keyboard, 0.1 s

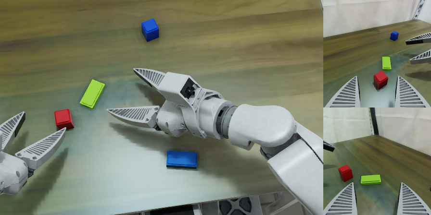R -72 817 358, -76 49 43, 49 -1 87, 93. L -235 793 274, 31 60 73, 93 -3 -37, 80. Camera 882, 0 93 37, 100 0 0

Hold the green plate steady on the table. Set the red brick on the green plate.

R> a4 f2 q2 L> d1 f2 s1 e1
